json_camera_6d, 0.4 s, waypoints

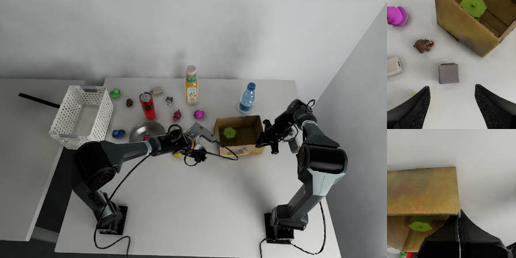R 263 63 952, -42 52 74, 7 84 -54, 3. L 8 84 946, 30 16 94, 77 54 -34, 68. Camera 939, -1 -52 -85
{"right": {"position": [0.263, 0.063, 0.952], "rotation": [0.904, 0.176, 0.389, 0.070, 0.837, -0.542], "gripper": 0.003}, "left": {"position": [0.008, 0.084, 0.946], "rotation": [0.565, -0.824, -0.038, 0.767, 0.542, -0.342], "gripper": 0.068}}

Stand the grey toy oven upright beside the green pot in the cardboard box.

{"right": {"position": [0.262, 0.064, 0.950], "rotation": [0.902, 0.180, 0.393, 0.074, 0.832, -0.550], "gripper": 0.000}, "left": {"position": [0.027, 0.086, 1.003], "rotation": [0.550, -0.834, -0.040, 0.779, 0.529, -0.337], "gripper": 0.068}}
